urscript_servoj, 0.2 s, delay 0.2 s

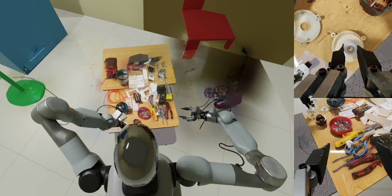R joints 6 -8 -58 101 64 9 -54, 393 -297 219, 36 81 -47, 91 -42 -1, 62. L joints 117 58 -48 -122 -116 7 -14, 378 135 56, 23 -26 -94, -71 -71 2, 17. Camera -19 -21 1247, 47 -3 -88, -4 -100 1
servoj([0.1002, -0.1319, -1.0124, 1.7674, 1.1131, 0.1599, -0.9440]) # right
rq_move(84) # right
servoj([2.0402, 1.0088, -0.8454, -2.1241, -2.0271, 0.1306, -0.2403]) # left
rq_move(207) # left

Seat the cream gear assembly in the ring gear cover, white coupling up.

servoj([0.1022, -0.1332, -1.0122, 1.7672, 1.1124, 0.1613, -0.9449]) # right
rq_move(83) # right
servoj([2.0517, 1.0167, -0.8490, -2.1218, -2.0284, 0.1272, -0.2552]) # left
rq_move(247) # left
